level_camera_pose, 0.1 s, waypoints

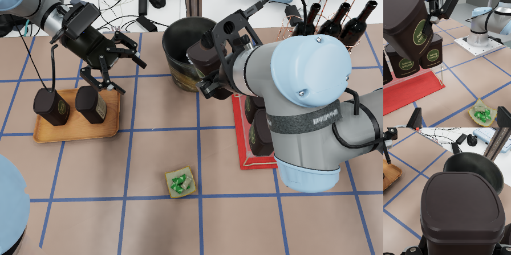R 39 453 348, -28 76 59, 81 -14 57, 65. L -154 489 358, 75 50 -43, -49 -1 -87, 87. Camera 804, -3 91 42, 100 4 0
R510613337472576559581486557065 L461622339575550457451499413087

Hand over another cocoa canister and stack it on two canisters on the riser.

R525618349482559578594488531025 L461622339575550457451500413087
